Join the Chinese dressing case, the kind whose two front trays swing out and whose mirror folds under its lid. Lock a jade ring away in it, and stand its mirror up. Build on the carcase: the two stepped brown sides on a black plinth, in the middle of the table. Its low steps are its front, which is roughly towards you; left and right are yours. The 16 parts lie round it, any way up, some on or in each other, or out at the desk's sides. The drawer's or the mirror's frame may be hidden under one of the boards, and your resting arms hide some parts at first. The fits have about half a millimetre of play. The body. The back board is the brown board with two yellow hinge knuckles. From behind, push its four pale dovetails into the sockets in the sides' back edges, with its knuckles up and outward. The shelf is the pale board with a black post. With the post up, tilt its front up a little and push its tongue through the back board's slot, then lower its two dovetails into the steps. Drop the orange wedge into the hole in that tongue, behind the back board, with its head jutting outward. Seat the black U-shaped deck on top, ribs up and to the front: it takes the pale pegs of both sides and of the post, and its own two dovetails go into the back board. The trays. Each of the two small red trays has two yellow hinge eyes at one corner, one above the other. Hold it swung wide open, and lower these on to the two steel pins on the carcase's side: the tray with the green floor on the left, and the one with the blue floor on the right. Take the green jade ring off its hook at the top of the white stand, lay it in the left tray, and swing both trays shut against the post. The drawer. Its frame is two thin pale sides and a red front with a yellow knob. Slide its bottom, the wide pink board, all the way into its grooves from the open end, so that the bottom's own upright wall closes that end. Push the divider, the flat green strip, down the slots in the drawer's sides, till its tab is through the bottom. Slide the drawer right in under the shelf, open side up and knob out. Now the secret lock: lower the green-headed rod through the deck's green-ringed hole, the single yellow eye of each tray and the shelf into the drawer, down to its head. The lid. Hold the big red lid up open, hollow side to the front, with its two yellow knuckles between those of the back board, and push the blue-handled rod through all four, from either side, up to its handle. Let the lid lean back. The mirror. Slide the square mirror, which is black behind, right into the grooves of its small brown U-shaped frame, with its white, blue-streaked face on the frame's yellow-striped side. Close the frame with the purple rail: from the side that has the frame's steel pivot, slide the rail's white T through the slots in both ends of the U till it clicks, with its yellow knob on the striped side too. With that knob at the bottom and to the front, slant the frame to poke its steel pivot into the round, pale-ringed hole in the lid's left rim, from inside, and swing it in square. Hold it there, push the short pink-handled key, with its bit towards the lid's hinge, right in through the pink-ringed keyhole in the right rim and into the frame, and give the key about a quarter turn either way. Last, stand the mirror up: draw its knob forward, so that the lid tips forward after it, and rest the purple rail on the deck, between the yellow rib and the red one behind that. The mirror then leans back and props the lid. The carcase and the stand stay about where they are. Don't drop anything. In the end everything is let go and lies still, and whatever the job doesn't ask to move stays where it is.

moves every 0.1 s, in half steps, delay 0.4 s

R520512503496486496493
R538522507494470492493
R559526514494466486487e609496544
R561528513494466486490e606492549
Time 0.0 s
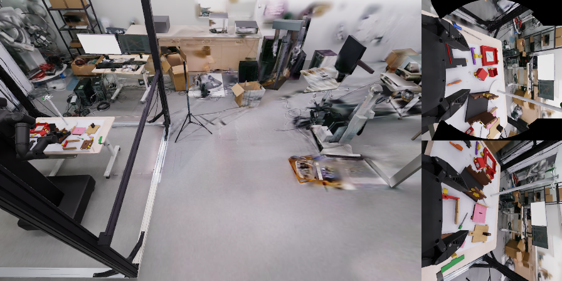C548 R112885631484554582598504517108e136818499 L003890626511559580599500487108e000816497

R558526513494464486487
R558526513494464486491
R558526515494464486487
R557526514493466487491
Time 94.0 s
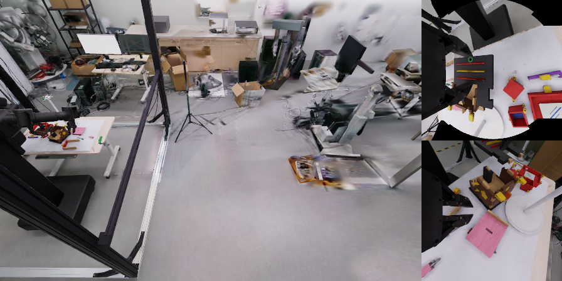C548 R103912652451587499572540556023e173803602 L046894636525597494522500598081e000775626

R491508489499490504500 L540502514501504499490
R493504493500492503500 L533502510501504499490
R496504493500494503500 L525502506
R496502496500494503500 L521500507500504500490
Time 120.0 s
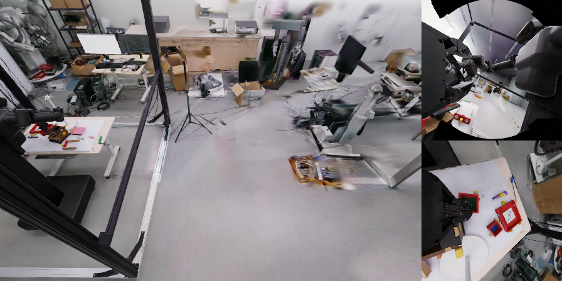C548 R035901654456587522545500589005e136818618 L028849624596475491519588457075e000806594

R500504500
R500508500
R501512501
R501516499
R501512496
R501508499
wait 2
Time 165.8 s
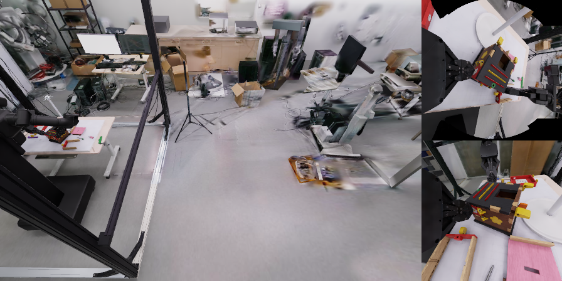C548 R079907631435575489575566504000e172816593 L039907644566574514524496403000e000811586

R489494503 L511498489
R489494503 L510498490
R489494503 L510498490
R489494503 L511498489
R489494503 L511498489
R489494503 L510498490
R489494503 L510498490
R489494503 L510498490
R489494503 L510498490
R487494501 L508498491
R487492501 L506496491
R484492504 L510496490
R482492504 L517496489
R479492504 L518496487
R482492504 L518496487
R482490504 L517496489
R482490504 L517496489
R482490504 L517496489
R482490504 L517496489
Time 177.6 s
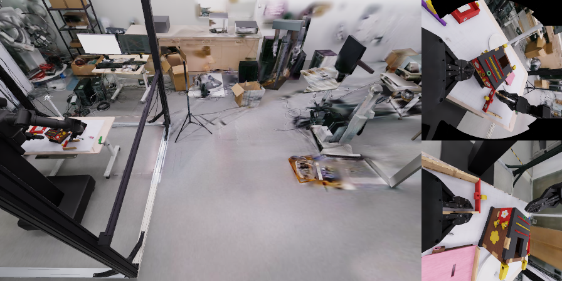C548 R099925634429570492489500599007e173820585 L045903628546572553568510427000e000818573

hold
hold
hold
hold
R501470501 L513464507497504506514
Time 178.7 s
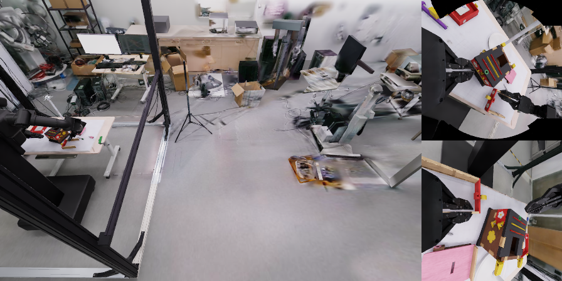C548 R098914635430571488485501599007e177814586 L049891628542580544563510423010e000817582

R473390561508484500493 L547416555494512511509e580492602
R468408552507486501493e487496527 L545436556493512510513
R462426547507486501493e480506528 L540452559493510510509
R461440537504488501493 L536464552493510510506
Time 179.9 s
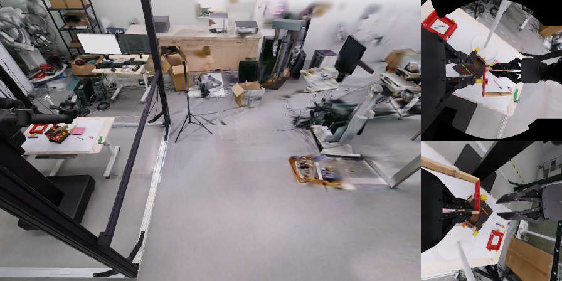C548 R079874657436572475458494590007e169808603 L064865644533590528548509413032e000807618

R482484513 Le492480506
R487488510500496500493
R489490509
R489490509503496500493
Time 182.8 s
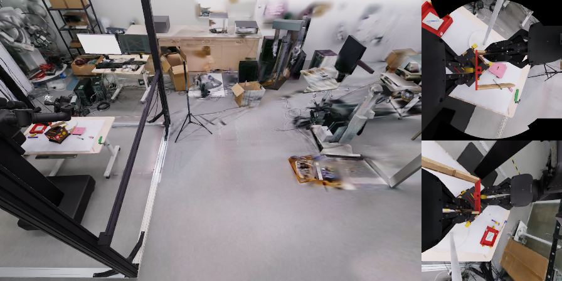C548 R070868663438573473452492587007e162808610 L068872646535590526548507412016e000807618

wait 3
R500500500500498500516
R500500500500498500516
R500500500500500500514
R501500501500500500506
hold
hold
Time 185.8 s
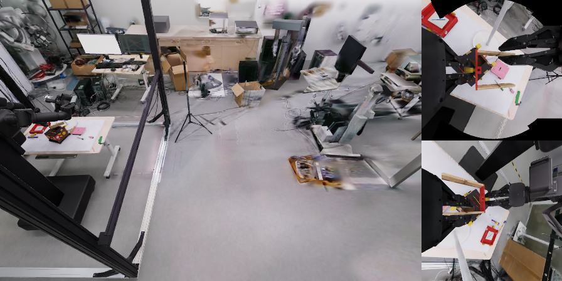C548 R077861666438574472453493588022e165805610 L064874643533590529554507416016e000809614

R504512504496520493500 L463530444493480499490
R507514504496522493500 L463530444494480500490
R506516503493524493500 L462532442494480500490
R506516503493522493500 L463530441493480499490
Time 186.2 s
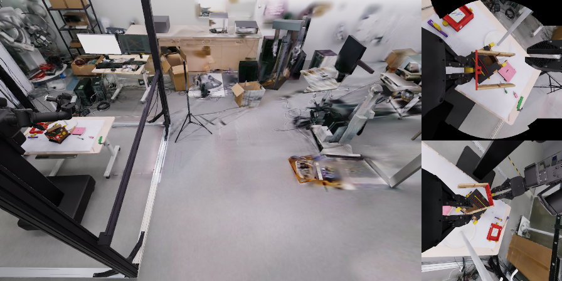C548 R079860668438575478465498594022e167803609 L056881632529591530567503426016e000813606

R506518506493526490500 L479518465496488499490e482512462
R507520507491530489500 L496506484e496508484
R506520506491532489500
R507522507491534489500
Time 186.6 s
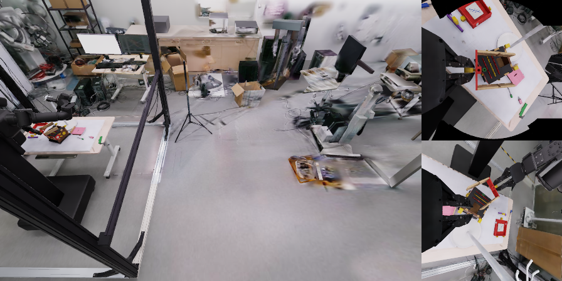C548 R081863670439578485481504598022e169803607 L048887622525592531577500437016e000816596

R506520506491532489500e486522503
R504520507491532489500e480526506
R501520507490534490500
R503520506490532490500
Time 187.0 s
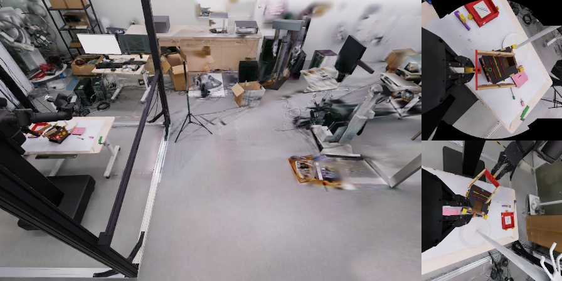C548 R083868672444582495506511599022e168804607 L047888620524592530578500438016e000817593

R503520508491532489500
R503522508491534489500
R503522508490534490500
R504522507490534490500
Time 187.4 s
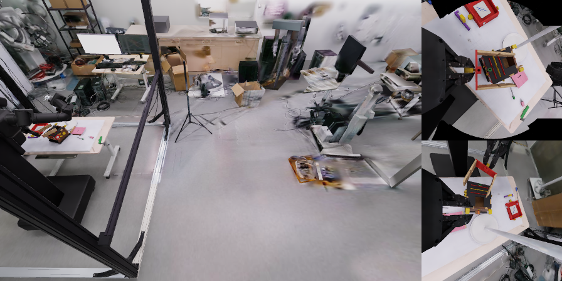C548 R085872674451587502531516594022e164808609 L047887620524592530578500438016e000817593

R504520507490534490500
R503520506489534492500
R516518518490538487500
R516520518491538486500
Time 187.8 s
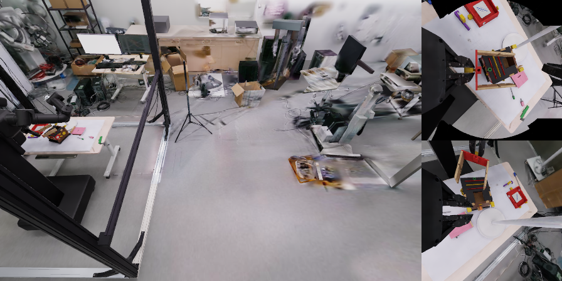C548 R087877676461592508555517582022e156812612 L047887620524592530578500438016e000817593

R513524513489538486500
R513526510487538487500
R510524510489536489500
R506526506490536490500e489496509
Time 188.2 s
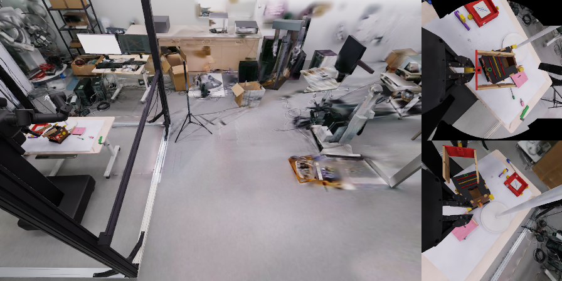C548 R088881677469595510574517566022e150813616 L047887620524592530578500438016e000817593

R509528506490536490500e497488508
R524528507490532484500
R517536503489532486500
R506542500490532487500
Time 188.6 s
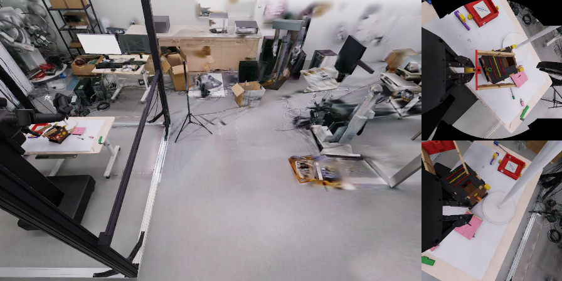C548 R088885679479597509590516542022e144814618 L047887620524592530578500438016e000817593

R503560489491528489500
R501570482491524492500
R503562480493518493500
R501550484494512494500 Le499492507
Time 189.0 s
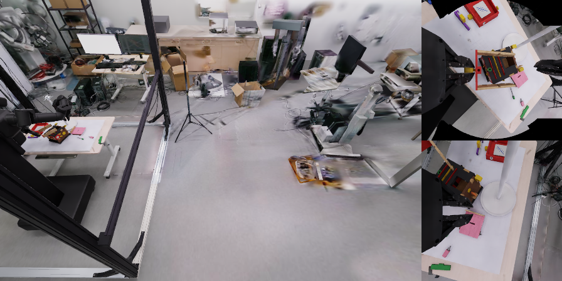C548 R092893681491599506599507515022e141815619 L047887620524592530578500438016e000817593

R500544486496510496500 Le499492507
R499538487496508496500
R500532489497506497500
R500526492497506497500
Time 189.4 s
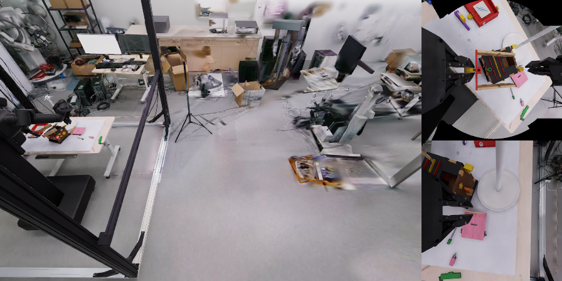C548 R092903679496600503600504504022e137819618 L047887620524592530578500438016e000817593

R503522492
R501518493500504497500e503500500
R501518493
R504516493499502496500
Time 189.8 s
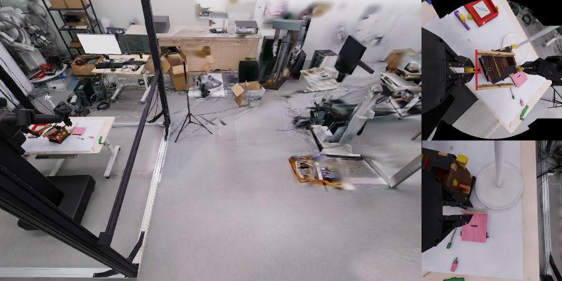C548 R091909677498600502600502498022e135820617 L048887620525592530578500438016e000816594

R504516496
R503510497
R501504499
hold
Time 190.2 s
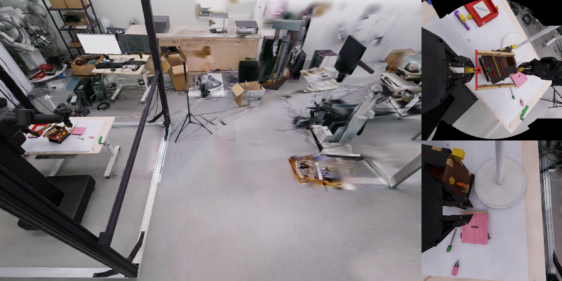C548 R091913676499600501600501496022e134821617 L047887620525592530578500438016e000816594

hold
hold
hold
R500518500500502500500
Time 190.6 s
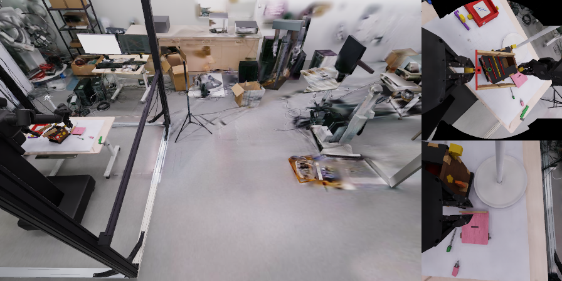C548 R091914676500600501600500495022e133821617 L047887620524592530578500438016e000816594

R499530501
R500530500500504500500
R499522501
R500516500
R499514499
R500514500
R500514500
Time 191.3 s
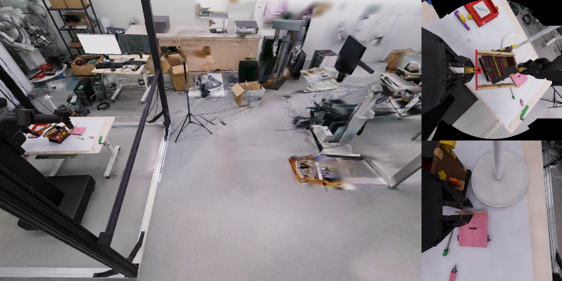C548 R091919677499600501600501493022e131821617 L047887620524592530578500438016e000816594

R500514500
R500512500
R500506500500500500478
R501500501500500500478
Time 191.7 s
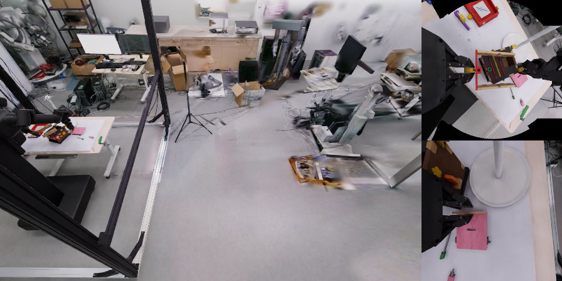C548 R091922676499600501600501493022e130822618 L047887620524592530578500438016e000816594

R500498503500500500485
R499500501500500500495
R497500500500500500495
R500500500500500500495
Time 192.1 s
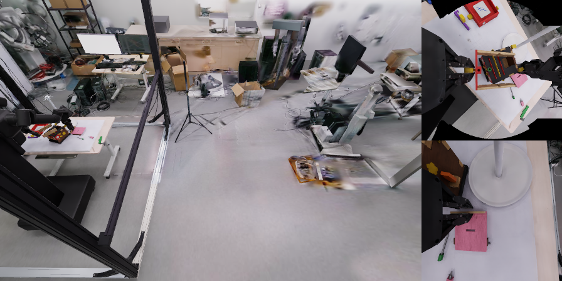C548 R091923676500600501600501493006e128822618 L047887620524592530578500438016e000816594

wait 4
R500472500
R500444500500496500495
R500446508500482503495
R506462514500470503495
R513470518501466499495
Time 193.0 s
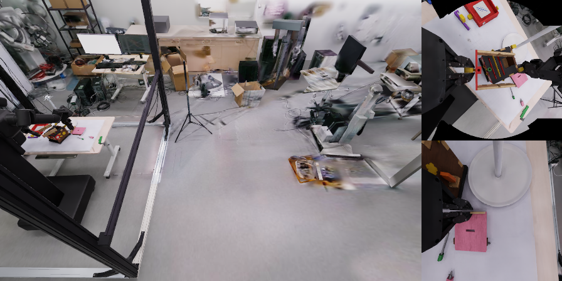C548 R091920676501600501600500494006e129820618 L047887620525592530578500438016e000816594

R513472518501462499495
R509472517501462499495
R513470518501462499495
R510472516501462499495
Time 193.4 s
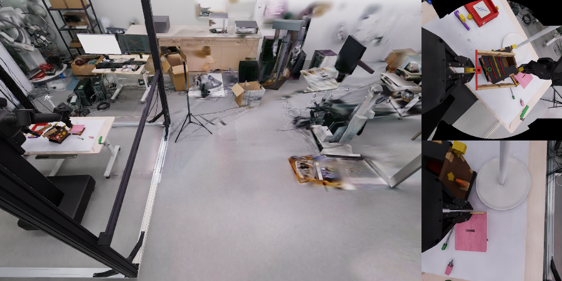C548 R092913678499600500599501511006e131816621 L047887620525592530578500438016e000816594

R511472517501462499495
R509472517501460499495
R513470518503460497495
R513470516503460497495
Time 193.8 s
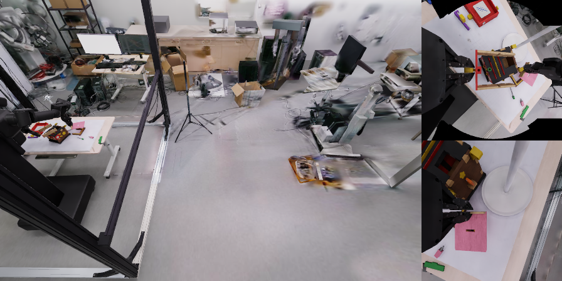C548 R094909680498600500592501538006e130809626 L047887620525592530578500438016e000816594

R516472516501460499495e516448516
R514474514501460499495e514446514
R524472518503460494495
R518474516501462496495
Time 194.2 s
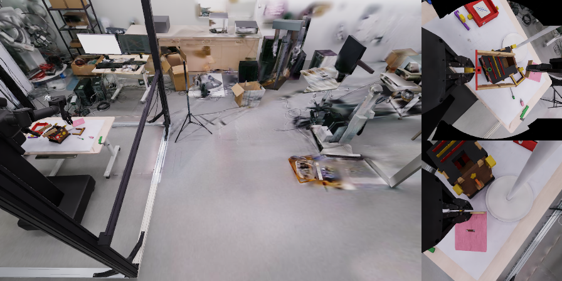C548 R095904683498600500578502563006e131801629 L047887620525592530578500438016e000816594

R514474514501462499495
R514474514501460499495
R516476513501460499495
R513476507501462499495
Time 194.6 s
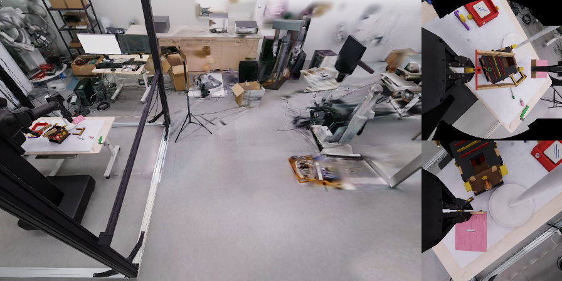C548 R097899685498600499557501582006e134792631 L047887620525592530578500438016e000816594

R516478504501462499495
R511480503501462499495
R511482500501462499495
R510482496500462500495
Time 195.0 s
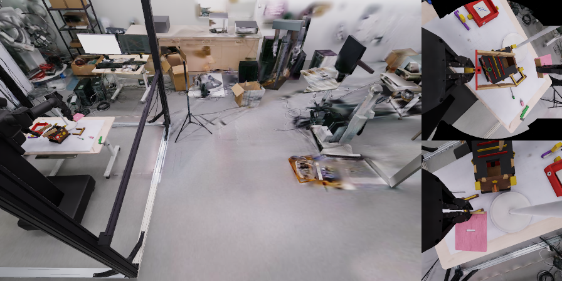C548 R099893688498600500528501596006e138784631 L047887620525592530578500438016e000816594

R513482496500462500495
R511484497501462499495
R510484496501462499495e524490490
R508484494499462499495e525492489
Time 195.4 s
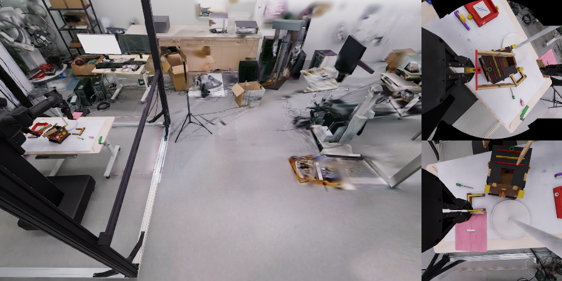C548 R100890687498600500500500600006e142778630 L047887620525592530578500438016e000816594

R507484493499464501495
R506484494500462500495
R510484496500462500495
R507484496500462500495
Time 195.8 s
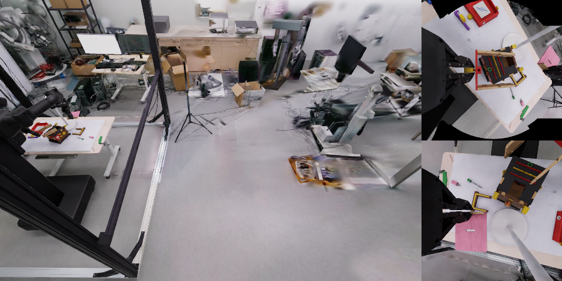C548 R102887687499600499472500596006e147775629 L047887620525592530578500438016e000816594

R511482497501464499495
R511482497500464500495
R510484499500464500495
R511484500501464499495
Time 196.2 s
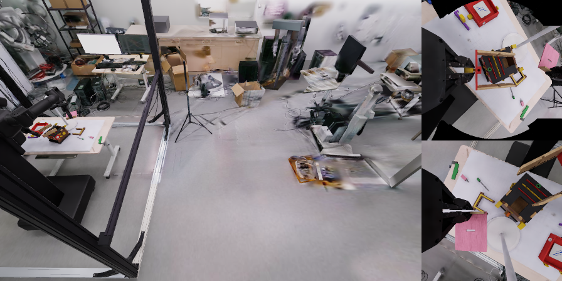C548 R103884685499600499449500586006e149773627 L047887620525592530578500438016e000816594

R508484497500462500495
R507484499500464500495e507504496
R508488500500464500495e504506499
R497492497500464503495
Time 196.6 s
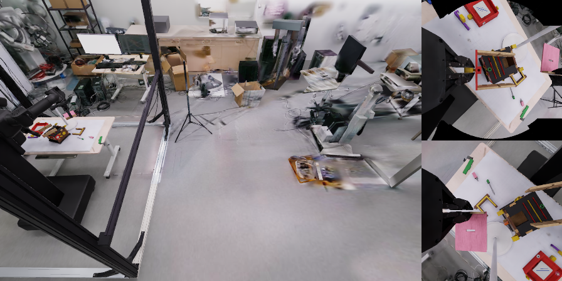C548 R104881684499600499427500568006e151771627 L047887620525592530578500438016e000816594

R496496499501464501495
R490500496501462501495
R490504496500462500495
R489508494500462500495
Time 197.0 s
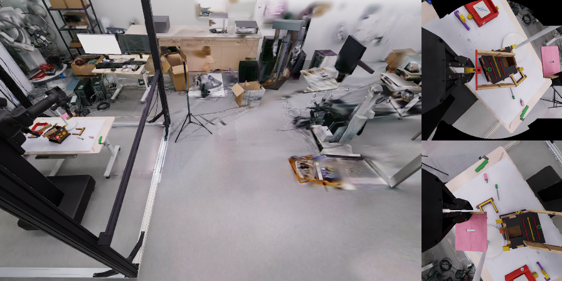C548 R106879684500600499411501546006e150771627 L047887620525592530578500438016e000816594

R487510496500462500495
R487510493500462500495
R483508494500462500495
R483508494499462501495
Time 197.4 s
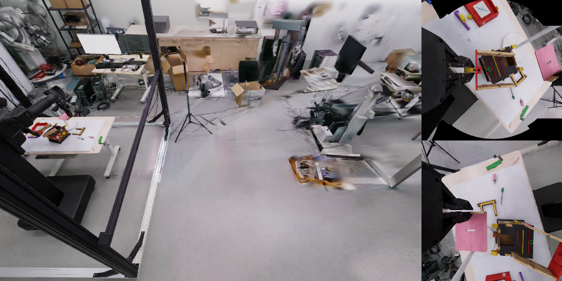C548 R104879683500600499402500519006e146772629 L047887620525592530578500438016e000816594

R482508496499462501495e475516509
R483508494500464500495e477514506
R477508492500464503495
R480508492500462503495
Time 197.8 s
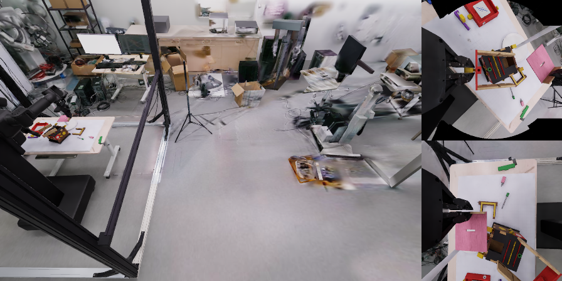C548 R102881681500600499400500490006e140773631 L047887620525592530578500438016e000816594

R482508493499462501495
R480508492499462501495
R479508493500462500495
R482506490500464500495
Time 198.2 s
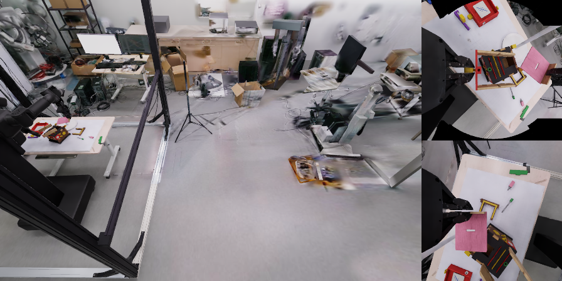C548 R100883680501600500407501464006e135775632 L047887620525592530578500438016e000816594

R480506492500464503495
R486502494500476503495
R487504493500476500495
R489506494500468500495
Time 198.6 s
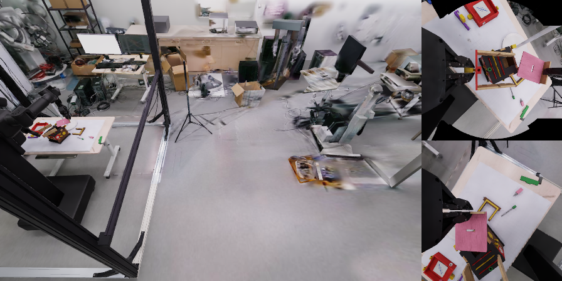C548 R097885679501600499420501440006e131775633 L047887620525592530578500438016e000816594

R487506493500476500495e500506500
R494502497500492500495e503510500
R493500496
R496500496
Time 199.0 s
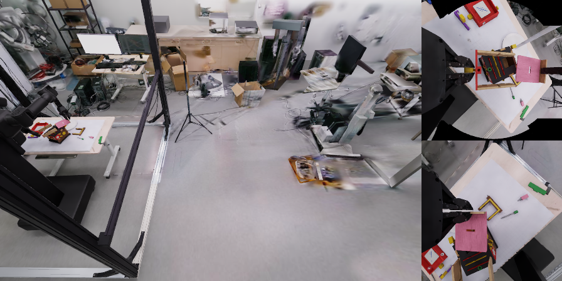C548 R095886678500600500434500425006e130774633 L047887620525592530578500438016e000816594

hold
hold
hold
hold
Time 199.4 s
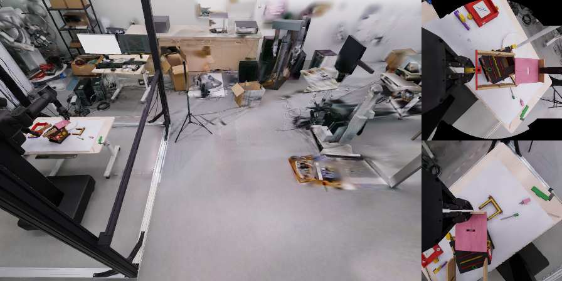C548 R094886678501600500437501422006e130774633 L047887620525592530578500438016e000816594

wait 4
R496500496
R490500493
R489500492499498501495
R489500492
R487498493
R487498493
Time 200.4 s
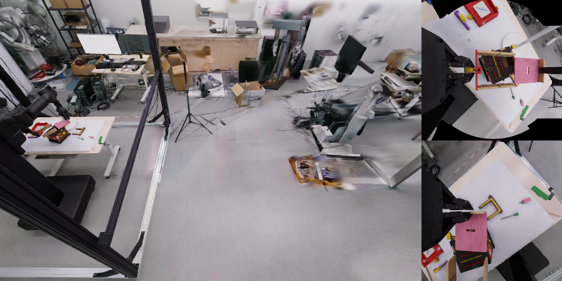C548 R093886677501600500437500422006e130774633 L047887620525592530578500438016e000816594

R493500496
hold
hold
hold
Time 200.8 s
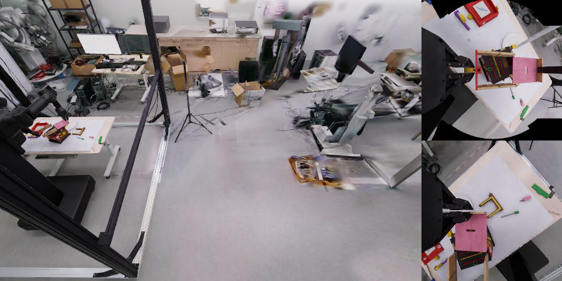C548 R091886676500600499437500422006e130774633 L047887620525592530578500438016e000816594

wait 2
R496498499500498503495
R494496497
R497498497
R499502501
R500500500
R500496500
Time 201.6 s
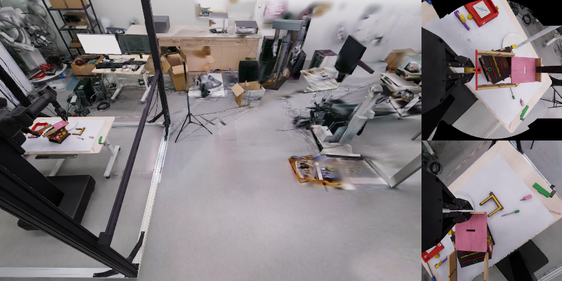C548 R090886674499600499438498421006e130774633 L047887620525592530578500438016e000816594

R499498499
R499502499
R500498500
R500494500
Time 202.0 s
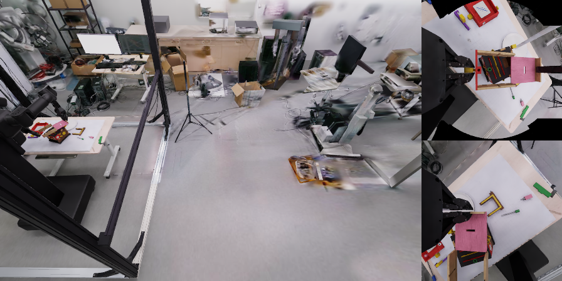C548 R090886674499600499438499421006e130774633 L047887620525592530578500438016e000816594

R497498500e503510500
R499502501e503514500
R494502494
R491498492
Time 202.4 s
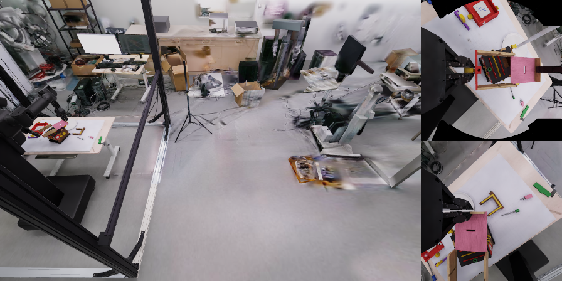C548 R090886674499600499439499421006e131775633 L047887620525592530578500438016e000816594

R493498493
R494500494
R496500496
R496500496
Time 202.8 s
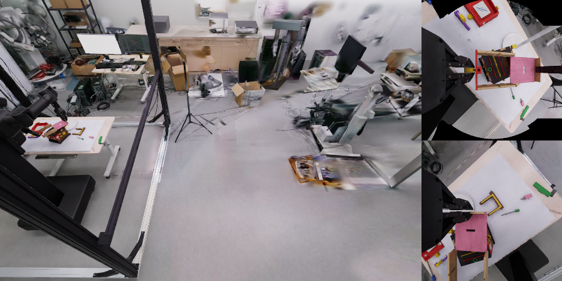C548 R090886674500600500438500421006e131776633 L047887620524592530578500438016e000816594

R496500496
R496500496
R496500496
R494500497
R494500497
R496500496
R497500497
R496498499
R496498499
R496500499
R496500499
R496498499
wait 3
R491498492
R486498483
R483500480
R489502483
R494502489
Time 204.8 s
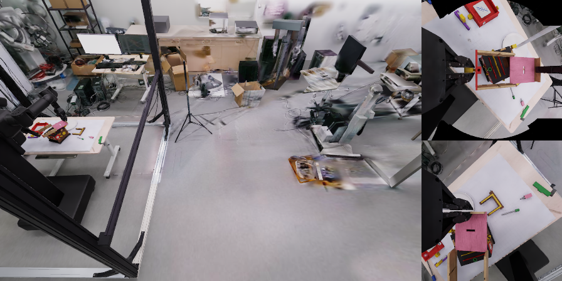C548 R089886673499600500438499422006e132776633 L047887620524592530578500438016e000816593

R493500490
R491500489501500499495
R490500487
R490502487
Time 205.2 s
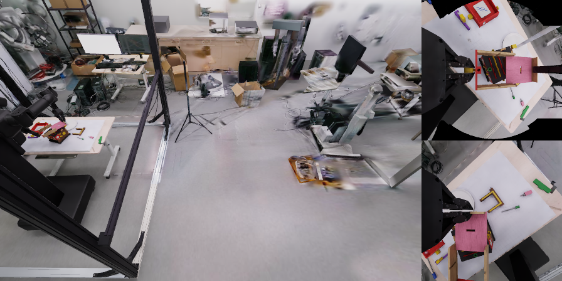C548 R086886670499600500438499421006e132776633 L047887620524592530578500438016e000816593

R493502487
R491502486
R494502492
hold
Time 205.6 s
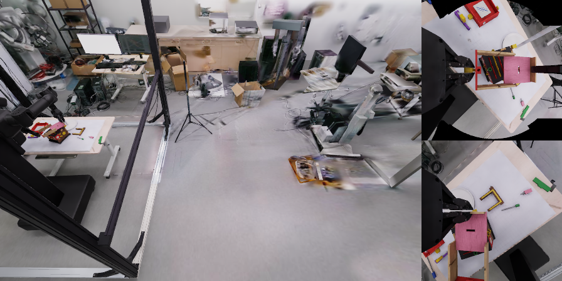C548 R085886668500600500438500421006e132776633 L047887620524592530578500438016e000816593

hold
hold
hold
R490500487500500500509
